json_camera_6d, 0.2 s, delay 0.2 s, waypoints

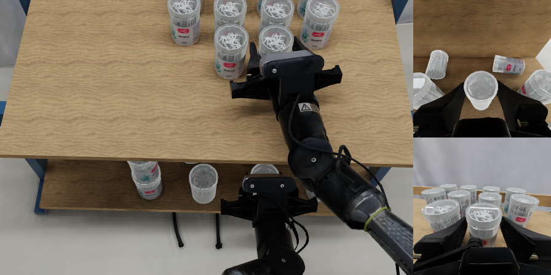R 106 -137 802, -15 -79 59, 99 -14 7, 60. L 105 78 937, -2 -54 84, 100 -2 1, 51. Camera 989, 0 -46 -89
{"right": {"position": [0.106, -0.137, 0.802], "rotation": [-0.028, -0.597, -0.802, 0.988, -0.139, 0.069], "gripper": 0.060}, "left": {"position": [0.105, 0.078, 0.937], "rotation": [-0.018, -0.841, -0.541, 1.000, -0.024, 0.005], "gripper": 0.051}}

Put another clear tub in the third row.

{"right": {"position": [0.112, -0.114, 0.783], "rotation": [-0.016, -0.599, -0.800, 0.990, -0.125, 0.073], "gripper": 0.060}, "left": {"position": [0.104, 0.088, 0.908], "rotation": [-0.015, -0.840, -0.542, 1.000, -0.019, 0.002], "gripper": 0.011}}
